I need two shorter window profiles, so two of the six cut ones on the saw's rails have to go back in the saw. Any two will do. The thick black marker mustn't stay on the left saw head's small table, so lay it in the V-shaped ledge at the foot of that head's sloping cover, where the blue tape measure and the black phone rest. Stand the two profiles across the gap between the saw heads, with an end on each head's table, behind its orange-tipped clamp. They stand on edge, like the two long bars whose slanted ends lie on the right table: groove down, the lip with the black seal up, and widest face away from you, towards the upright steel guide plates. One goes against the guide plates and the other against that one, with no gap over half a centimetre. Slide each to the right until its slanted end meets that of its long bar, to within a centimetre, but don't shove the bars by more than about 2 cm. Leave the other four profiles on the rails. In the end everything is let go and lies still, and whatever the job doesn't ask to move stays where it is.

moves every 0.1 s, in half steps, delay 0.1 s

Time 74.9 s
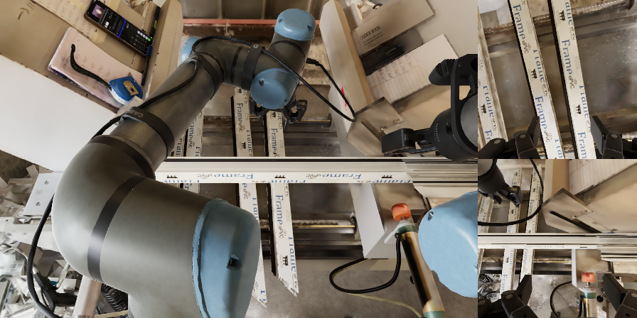C553 R576617340498588547600501503087 L527671403499599511599503484064

L508532507490492493500
L509534508490492493500
L509532508491490492500
L508534507492492493500
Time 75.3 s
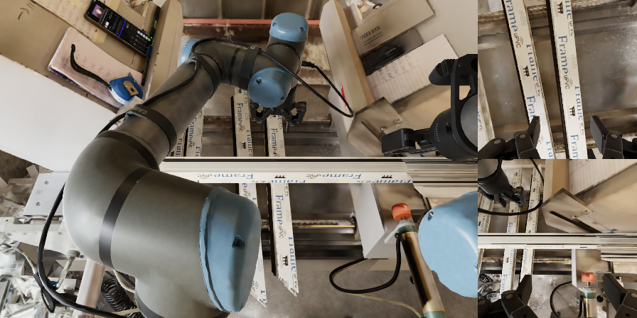C553 R576617340498588547600501503087 L529677404504600505599497489064

L506532505494494495500
L508536504494494495500
L506534505495494494500
L506534505495494494500
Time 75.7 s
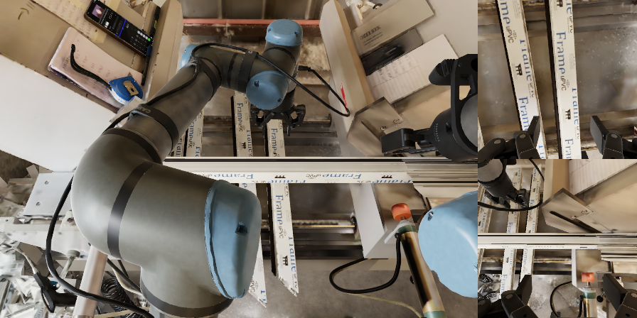C553 R576617340498588547600501503087 L531682405507600502599493493064

L505536504494494495500
L505536504494494495500
L505530504495496496500
L505528504
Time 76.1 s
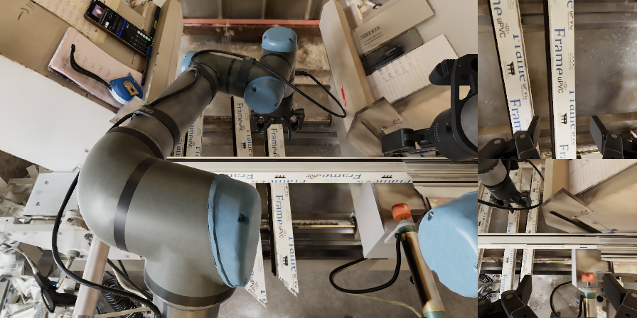C553 R576617340498588547600501503087 L532688406510599499599490496064

L504532502496498498500
L505534504
L506538501498496497500
L504538502
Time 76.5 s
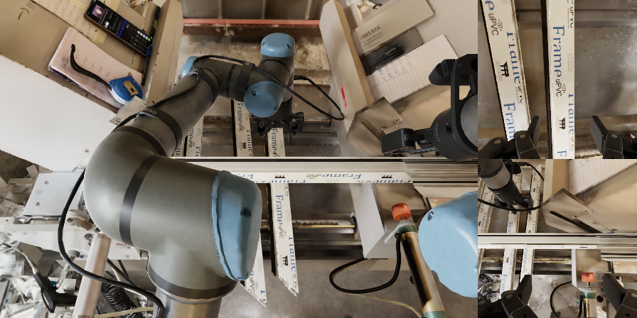C553 R576617340498588547600501503087 L533693407511599498599488497064

L506538501496498498500
L504534502
L506532501497498500500
L503528500
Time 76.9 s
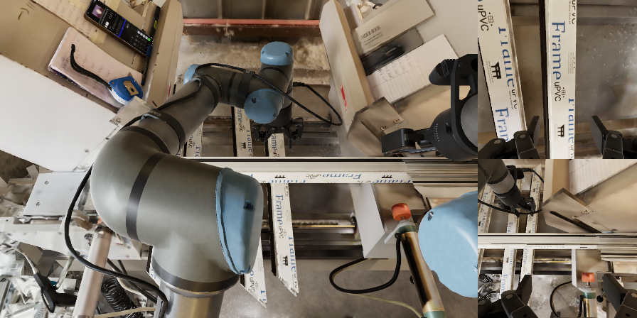C553 R576617340498588547600501503087 L534699407512599497599488499064

L503528498
L503526498
L503524498
L502524499
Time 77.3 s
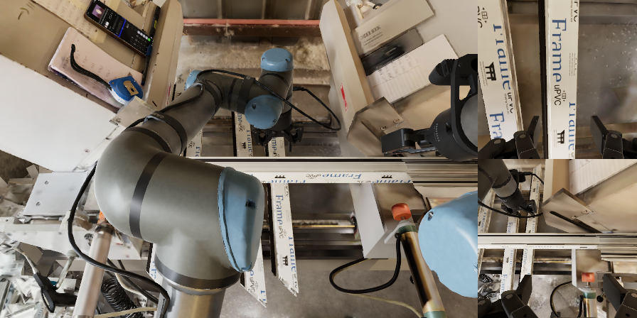C553 R576617340498588547600501503087 L535703407512599497599488499064

L502520499
L502520499
L502518499
L502516499
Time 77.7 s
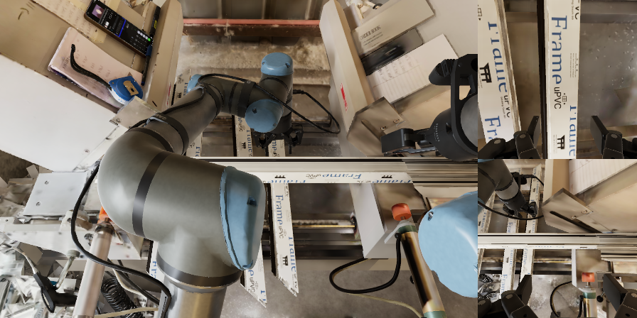C553 R576617340498588547600501503087 L535706407512599497599488499064

L502514499
L502514499
L502514499
L502512499
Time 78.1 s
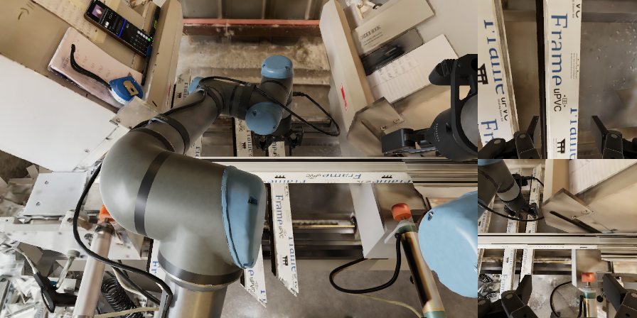C553 R576617340498588547600501503087 L535708407512599497599488499064

L502512499
L500510497
L500510497
L500510497
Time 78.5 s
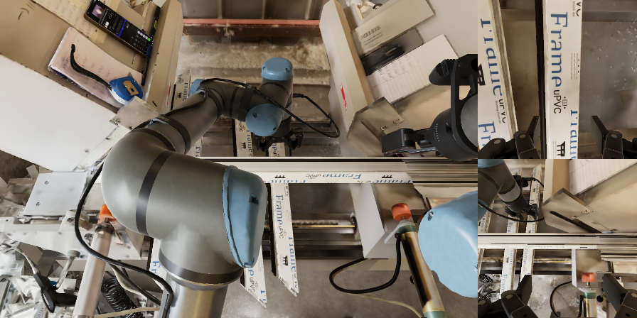C553 R576617340498588547600501503087 L535709407512599497599488499064

L502508499
L502510499
L502510499
L502510499
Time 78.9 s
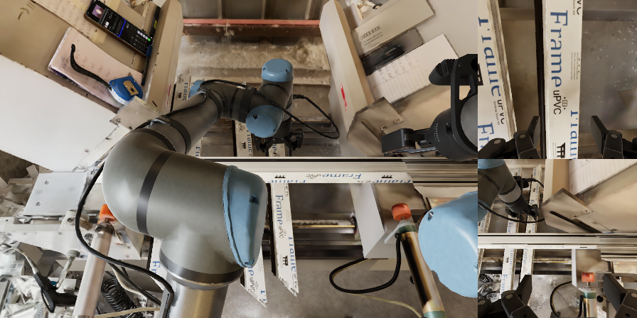C553 R576617340498588547600501503087 L536710407512599497599488499064

L502510499
L500510497
L499510498
L499508498
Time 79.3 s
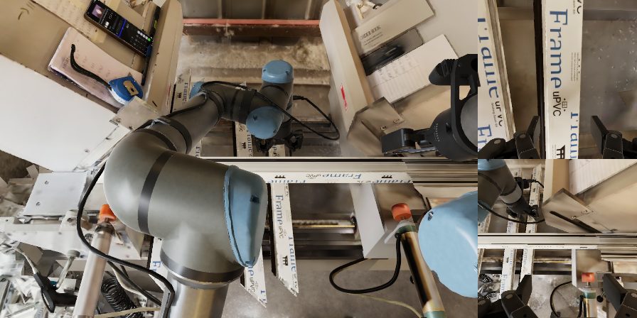C553 R576617340498588547600501503087 L536711407512599497599488499064

L500506500
L500504500
L500504500
hold
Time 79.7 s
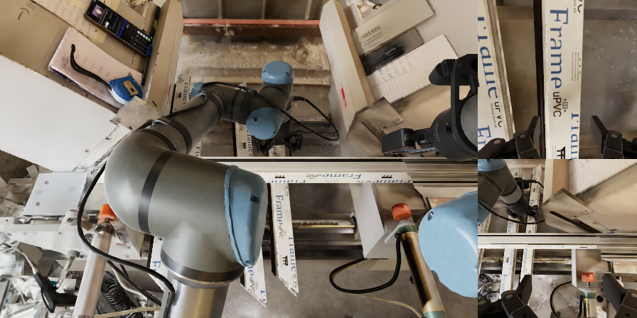C553 R576617340498588547600501503087 L536711407512599497599488499064

hold
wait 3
L502512499
L502522499
L503530500
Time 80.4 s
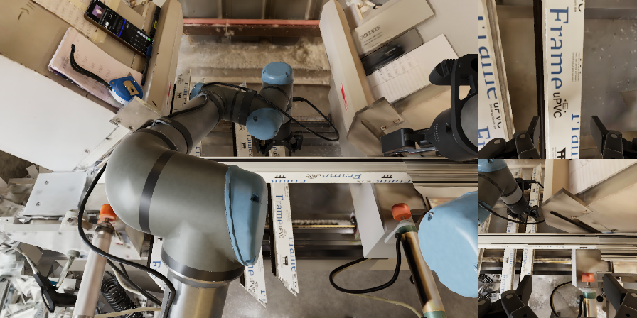C553 R576617340498588547600501503087 L536713407512599496599488499064

L502524499499502498500
L502522499
L502520499
L498522501
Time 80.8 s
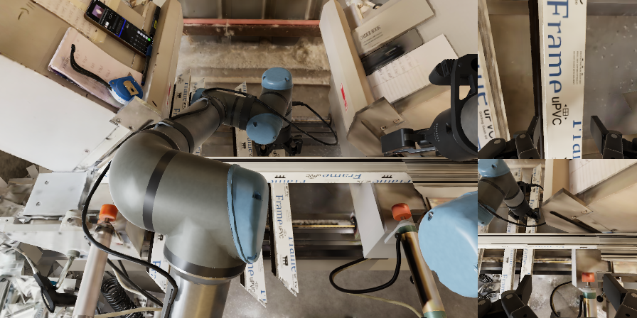C553 R576617340498588547600501503087 L536717407513599496599487498064

L498514501
L498510501
L498508501
L498506501500500500460
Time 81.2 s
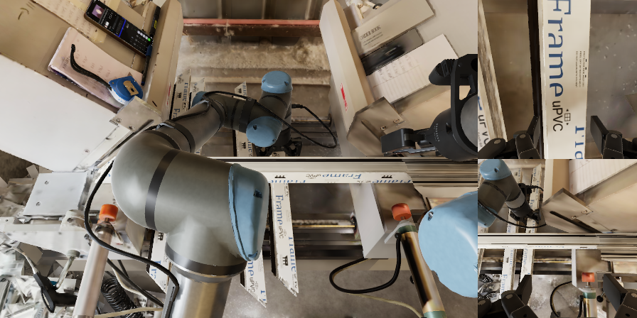C553 R576617340498588547600501503087 L537719407513599496599487498064

L498502501500500500460
L497502500500500500460
L499502498500500500460
L499502498500500500460
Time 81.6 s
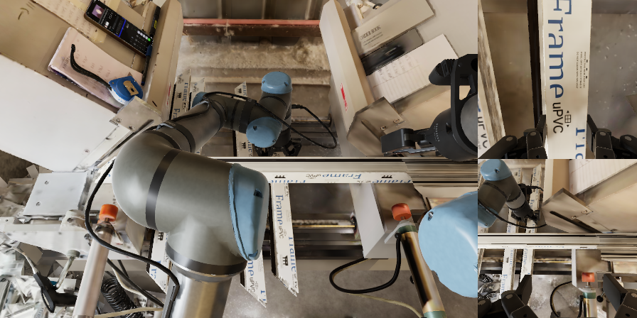C553 R576617340498588547600501503087 L537720407513599496599487498048

L497502500500500500460
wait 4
L497474502
L498448507
L498450507
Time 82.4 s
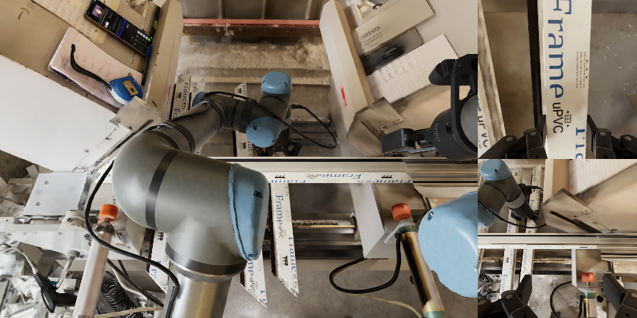C553 R576617340498588547600501503087 L536717407513599495599487499048

L500470507
L498494501
L498494501
L498494501
L500492503
L500492503
L500494503
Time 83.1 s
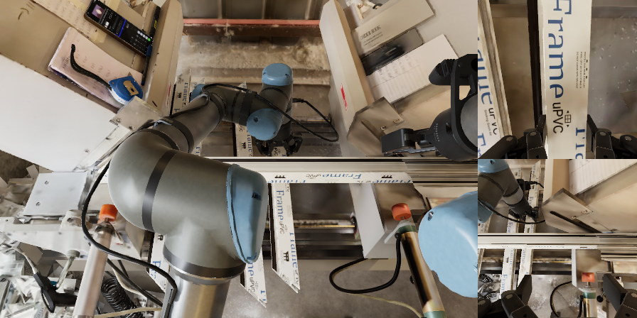C553 R576617340498588547600501503087 L536714407513599495599487499048

L498496501
L498496501
L504474515506500501490
L508452527511500502490
L513414548521500504490
L516394555525500506490
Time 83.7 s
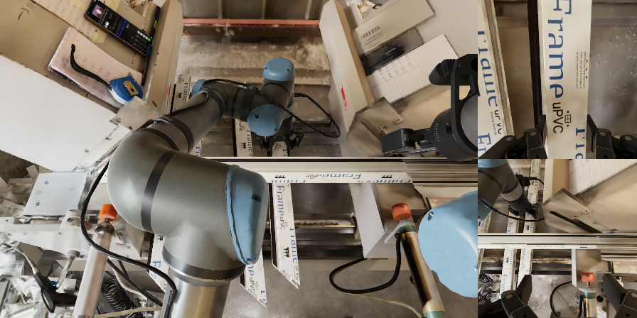C553 R576617340498588547600501503087 L537707411512599501599488498048

L515380566528502507490
L512380563528504507490
L507382562530506507490
L505380564532506509490
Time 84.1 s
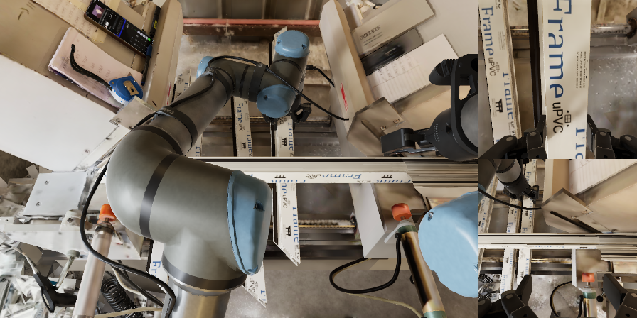C553 R576617340498588547600501503087 L539686423507598518600494494048

L501378564533508510490
L500376563533512510490
L500376557534516512490
L501374554535518514490
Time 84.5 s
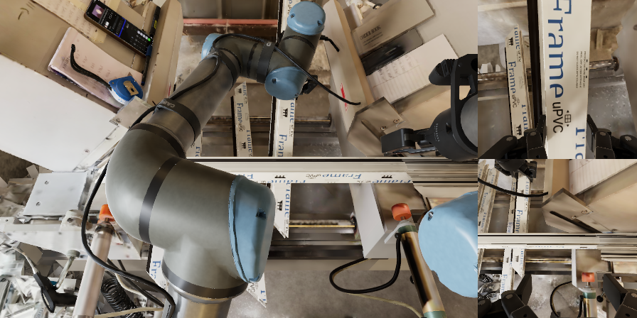C553 R576617340498588547600501503087 L539665435503593537599502487048

L502374546535520516490
L502376539533522518490
L506378528532524519490
L508380521531526522490
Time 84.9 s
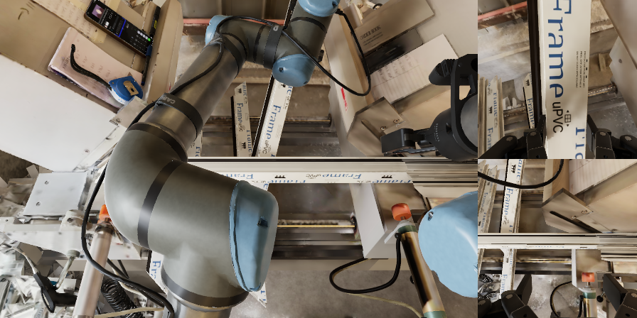C553 R576617340498588547600501503087 L539643442500583556596517476048

L508380507530526523490
L507380500528526524490
L507374480525526526490
L508376467523524528490
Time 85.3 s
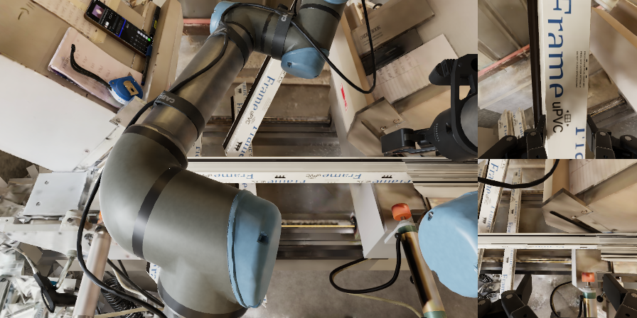C553 R576617340498588547600501503087 L540623443498572569587536465048

L505378444519520526490
L504388429516518525490
L503424438510512517490
L502456456506506511490
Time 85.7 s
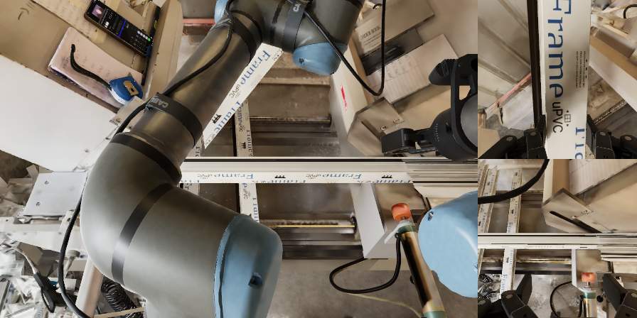C553 R576617340498588547600501503087 L541602432496564577575553460048

L501482472
L500482470502500503490
L502480469504502505490
L500480470504502505490
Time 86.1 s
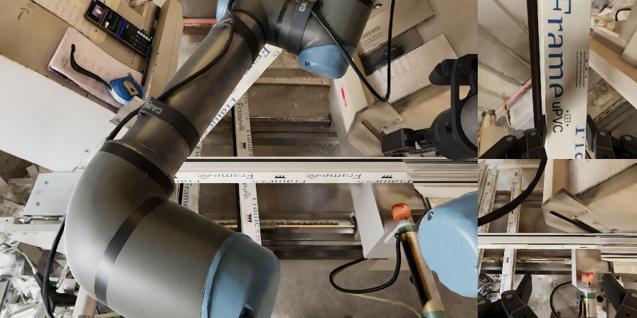C553 R576617340498588547600501503087 L541600427495563578574555461048

L502480469
L500482470502500503490
L499486468
L499490468502500503490
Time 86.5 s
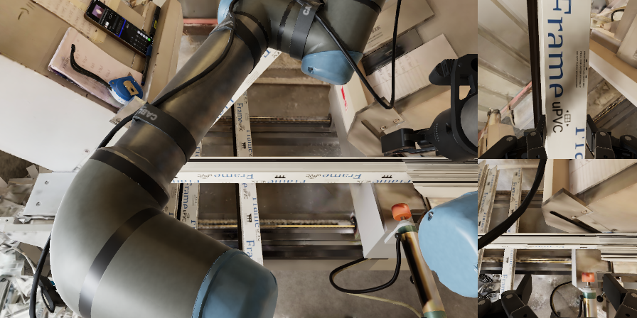C553 R576617340498588547600501503087 L541597422494562578572557461048

L498492467
L499492466502500503490
L499490466
L499492466504500502490
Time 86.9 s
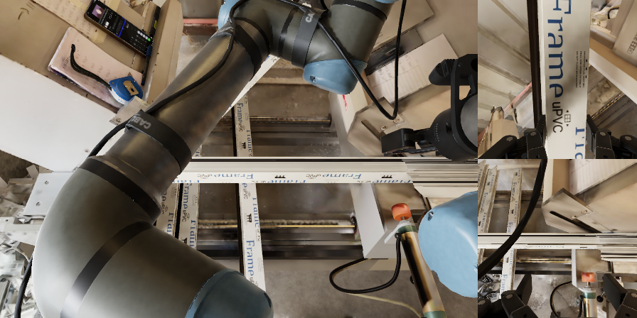C553 R576617340498588547600501503087 L540596416492561579571559461048

L499492466
L498492467504500502490
L498492467
L495498466
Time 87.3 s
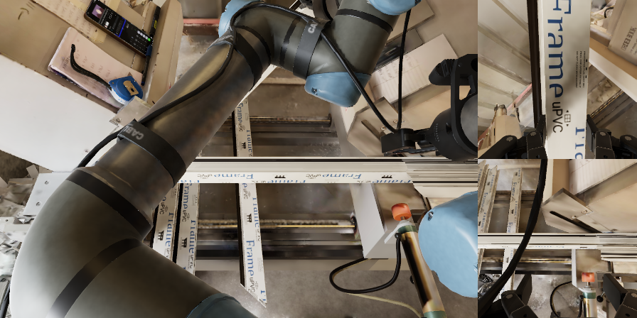C553 R576617340498588547600501503087 L540595410492559580570560462048

L494500465501500502490
L492500466504500502490
L493498468
L493500468
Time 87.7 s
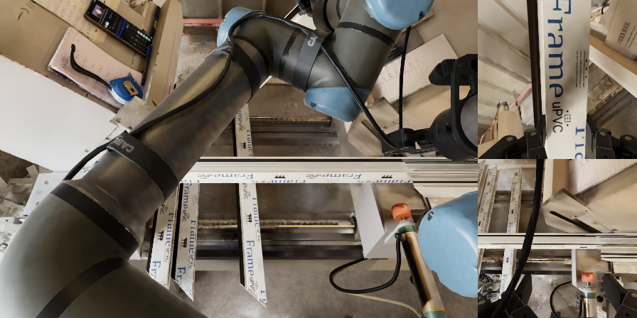C553 R576617340498588547600501503087 L539595404491558581570562463048

L493498468504500502490
L493500468
L490502467
L489504468502502503490
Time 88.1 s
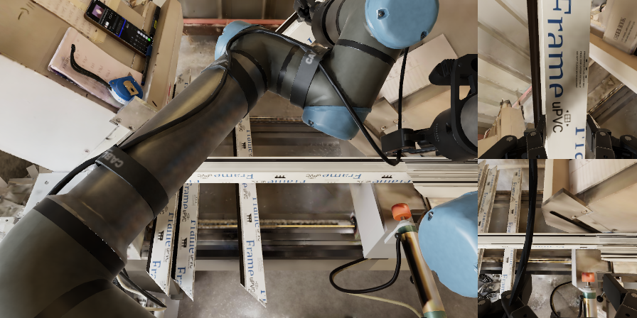C553 R576617340498588547600501503087 L537596399491557582569563464048

L486504468505502504490
L486504471505502504490
L486506471504502502490
L486506471504502502490
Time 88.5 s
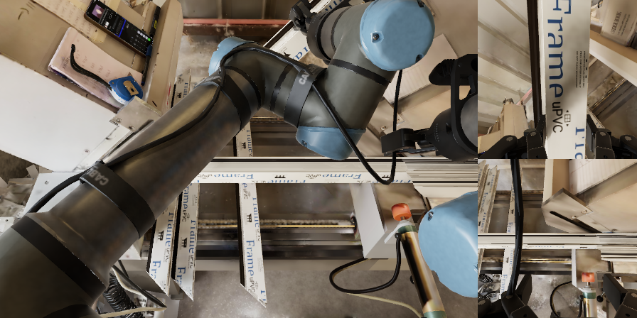C553 R576617340498588547600501503087 L535597394490555583567565465048

L487506470505502504490
L486504471505502504490
L484506472504502505490
L481508474505504504490
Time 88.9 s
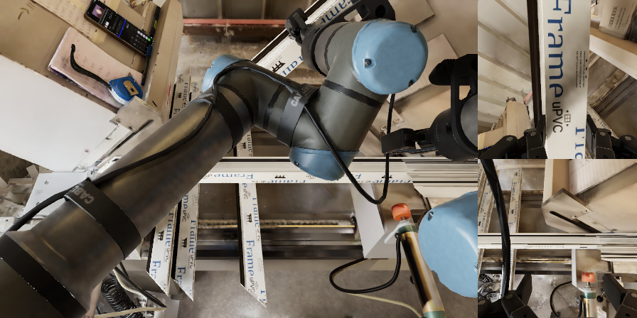C553 R576617340498588547600501503087 L532598389490552585565567466048

L481508474505504504490
L481508474505504504490
L479508476505502504490
L479510476505504504490
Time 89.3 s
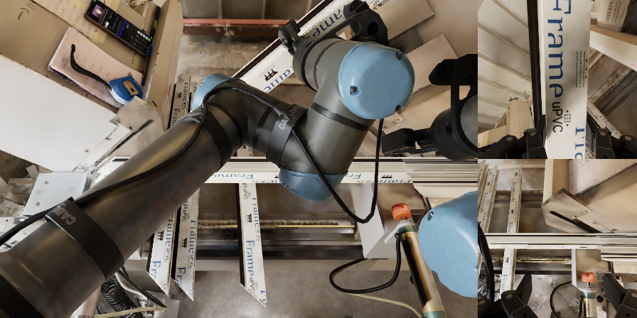C553 R576617340498588547600501503087 L528600384491550586563570466048

L479510476505504504490
L482510476504504505490
L480510477505504504490
L479510478506504505490
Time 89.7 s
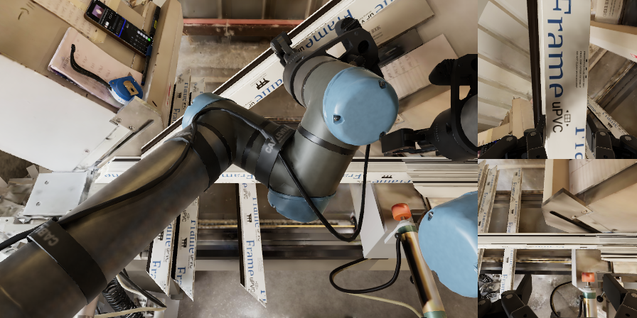C553 R576617340498588547600501503087 L525602380492547588560573467048

L478510477506504505490
L477512480506504505490
L478512477505504504490
L479512478505504504490
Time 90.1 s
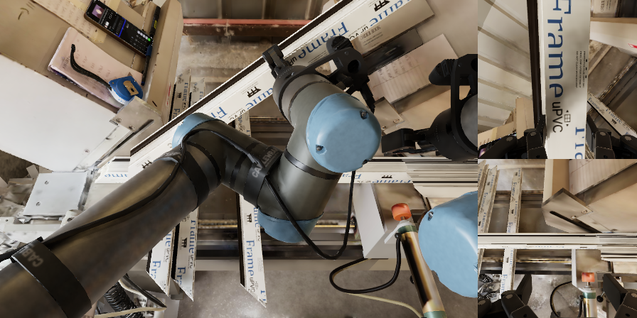C553 R576617340498588547600501503087 L521604376493543590557576468048

L479510478504504505490
L477510480505504504490
L477512480506504505490
L477514480506504505490
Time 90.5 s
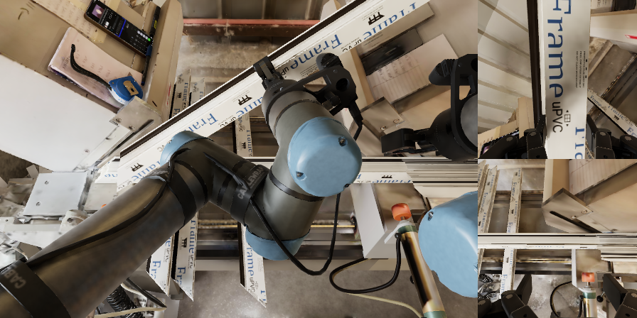C553 R576617340498588547600501503087 L517606372494540591554578469048

L478514481505504506490
L477514480505504506490
L478514481506504505490
L477516480506504505490
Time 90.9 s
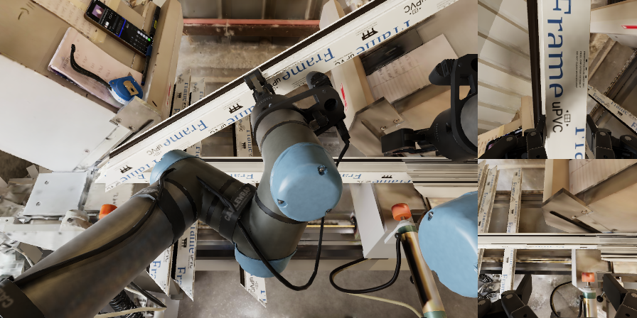C553 R576617340498588547600501503087 L513609368495537593550581470048

L478514481506504505490
L478514481505504506490
L478516484505504506490
L478518484505504506490
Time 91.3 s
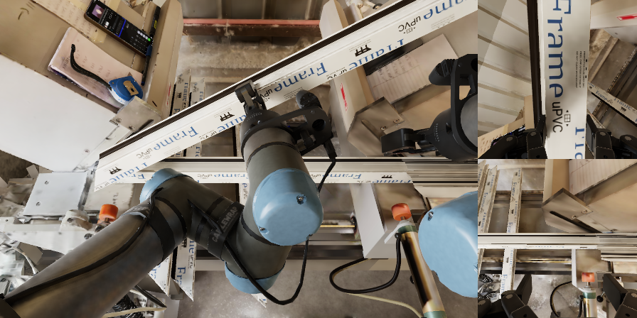C553 R576617340498588547600501503087 L510612365496534594547584472048

L478520484506504508490
L479520486506504508490
L479520486506502508490
L479520486506502508490
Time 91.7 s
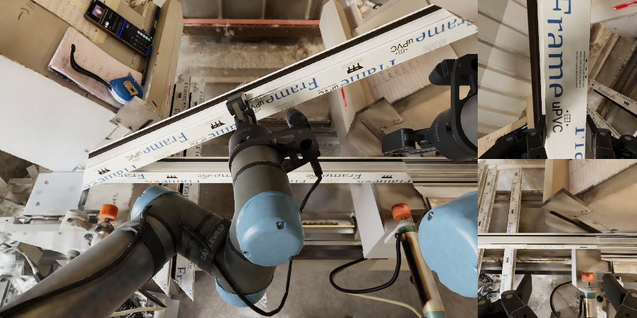C553 R576617340498588547600501503087 L506616363497530595542587474048

L478520484506502508490
L478522487506504508490
L480522487505502506490
L480524490504502509490
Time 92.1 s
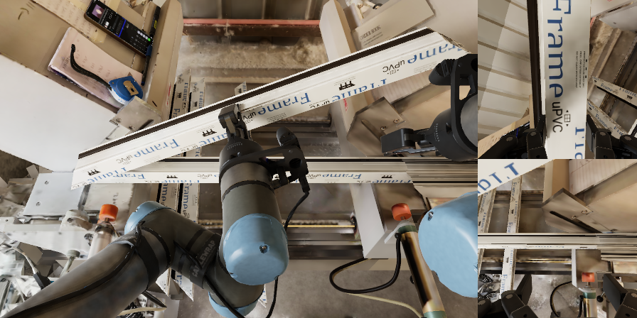C553 R576617340498588547600501503087 L502619360497527596537590476048

L483526490504502509490
L481528492503502510490
L484528492504502509490
L483528490504502509490
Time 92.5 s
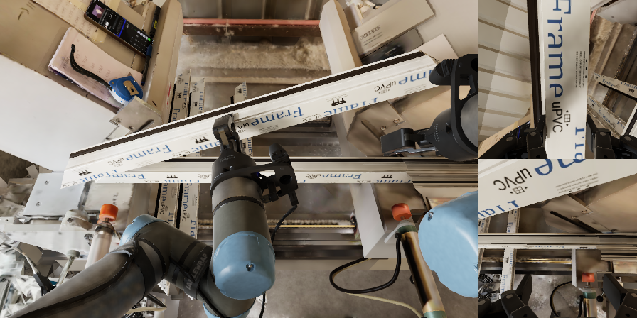C553 R576617340498588547600501503087 L499624358496524597531592478048

L483530490504502509490
L483528490503502510490
L489518496502500506490
L491520494502500506490
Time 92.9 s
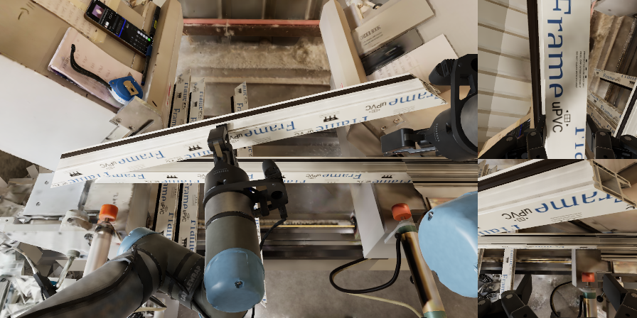C553 R576617340498588547600501503087 L496628357496522598526595480048

L491524494502500506490
L490532490503502510490
L488530491504502509490
L490532490504502509490
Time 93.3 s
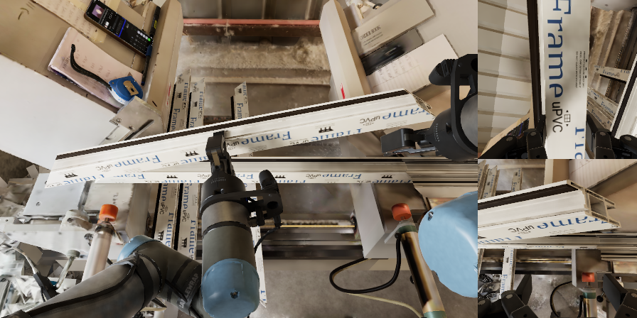C553 R576617340498588547600501503087 L494633355496519598521596482048

L488532491502502509490
L488532491502502509490
L488530491502502509490
L493532490504502509490
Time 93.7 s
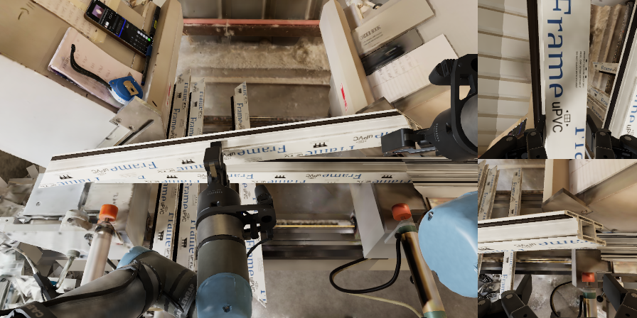C553 R576617340498588547600501503087 L492638354496517598516597483048

L497532492502502509490
L498534491502502509490
L498534491502502509490
L498534491503502510490
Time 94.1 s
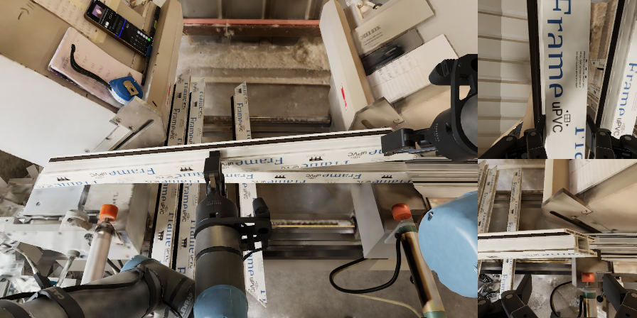C553 R576617340498588547600501503087 L492644352496516599510598485048

L500534493503502510490
L500534493502502509490
L500528493502500506490
L505526496501500504490
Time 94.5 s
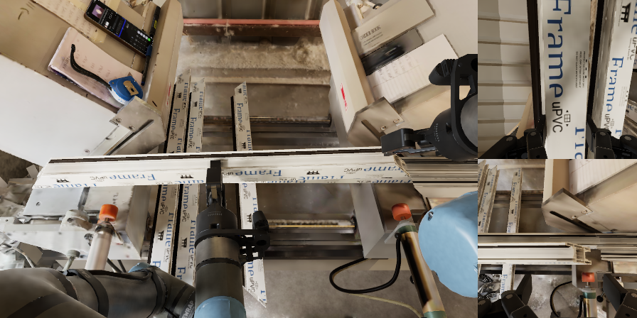C553 R576617340498588547600501503087 L491649351496514599505599486048

L510526500501500504490
L514530502501502504490
L514530502502500506490
L514532502
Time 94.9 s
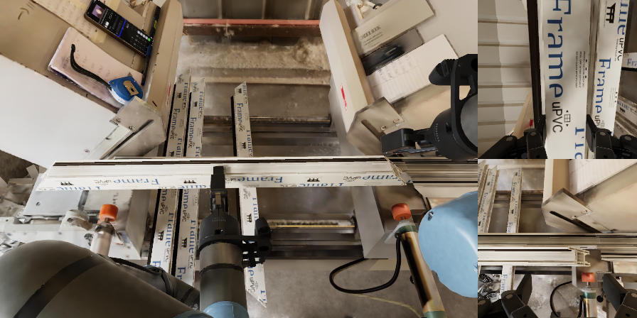C553 R576617340498588547600501503087 L493654351496513599502599487048

L515532504501500504490
L510522503
L512518503
L515520504501500502490
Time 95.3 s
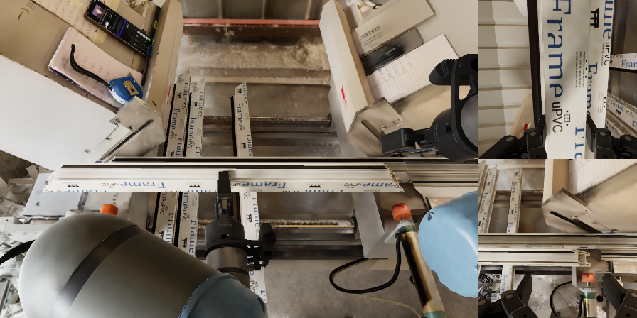C553 R576617340498588547600501503087 L495658352496513599500599487048

L521526504
L521528504
L521524504
L515518504501500502490
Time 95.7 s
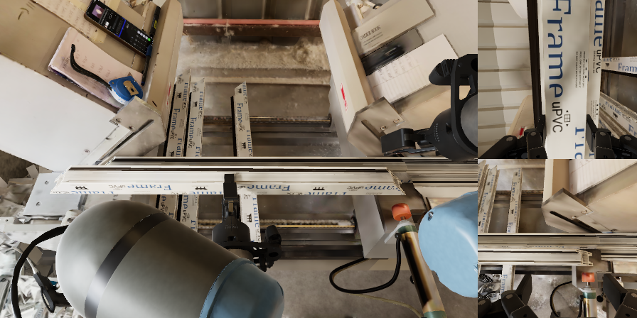C553 R576617340498588547600501503087 L499663353496512599499599488048

L515514504
L515516504
L518518504
L517516502
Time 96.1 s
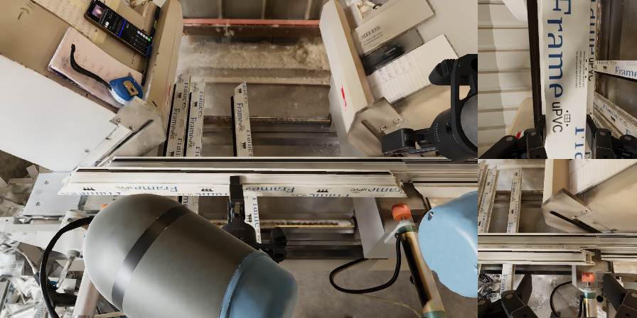C553 R576617340498588547600501503087 L502666354495512599498599488048

L514512502502500499490
L514512502
L512510503
L511508502
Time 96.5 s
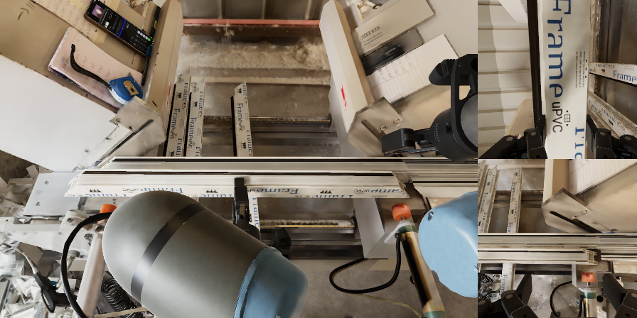C553 R576617340498588547600501503087 L504668354495511599499599489048

L508508501
L508508501
L510508500
L510506500502502499490
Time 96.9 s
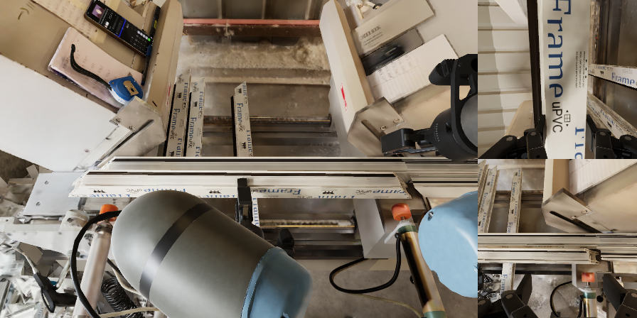C553 R576617340498588547600501503087 L506669355495511599499599489048

L508508501
L507504502
L506504501
L506504501
